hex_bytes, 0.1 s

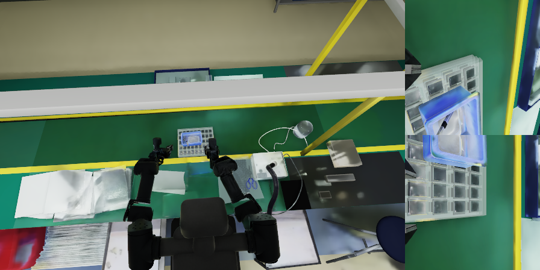R 57 1298 481, -5 70 71, 100 0 8, 54. L -226 1308 485, 39 64 66, 92 -32 -24, 0. Camera 1376, 0 91 41, 100 0 0

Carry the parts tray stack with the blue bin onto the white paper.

7FE7FA805800800800793800800800800800800FFF
